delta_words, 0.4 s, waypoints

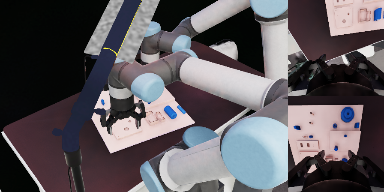R 19 831 1125, -1 100 0, 90 1 44, 85. L -70 738 776, 1 100 0, 95 -1 32, 85. Camera 925, 0 61 79, 100 1 0

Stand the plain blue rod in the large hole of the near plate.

R right 2 down 11 near 1 ccw 1 L down 5 near 8 ccw 1
